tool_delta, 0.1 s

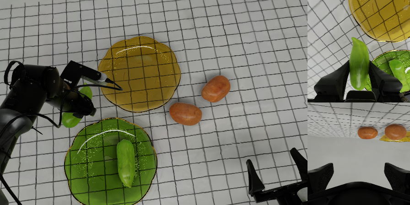R 270 608 65, -22 23 95, -97 5 -24, 100. L -206 661 210, 6 100 8, 91 -2 -42, 44. Camera 748, -1 95 32, 100 1 0

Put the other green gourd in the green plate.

L498499491501500500456
